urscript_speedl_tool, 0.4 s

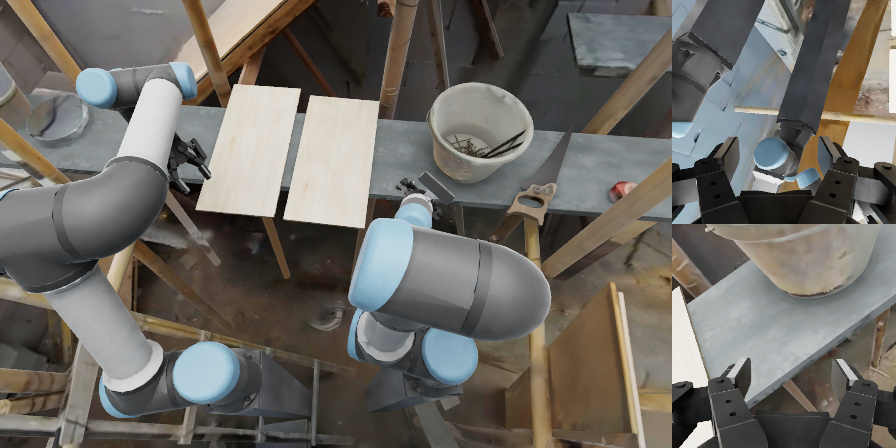R 210 906 552, 25 69 68, 74 32 -59, 60. L -369 804 535, 57 55 -61, 55 30 78, 60. Camera 1049, -2 89 45, 100 2 0

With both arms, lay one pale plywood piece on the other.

speedl(in_tool([-0.199, -0.163, -0.038, 0.47, 0.15, 0.30]), a=5) # right
rq_move(75) # right
speedl(in_tool([0.106, 0.034, -0.047, -0.09, -0.51, -0.78]), a=5) # left
rq_move(75) # left
